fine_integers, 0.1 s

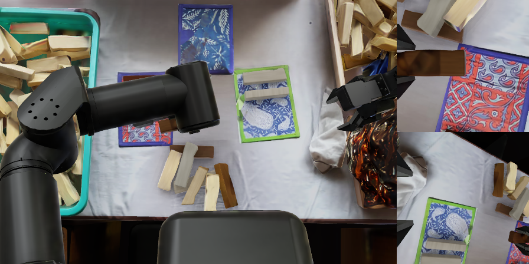R 374 -276 194, -15 41 -90, 94 34 -1, 55. L 383 51 81, -2 -2 -100, 97 24 -2, 33. Camera 146 33 1171, 19 0 -98, 0 -100 0
37372,-27643,19362,-15804,-22450,-3579,5497,38257,5096,8117,-19376,-24688,396,3314

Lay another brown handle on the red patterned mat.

37371,-27657,19358,-15783,-22459,-3583,5544,41960,10473,9000,-20656,-23694,344,0
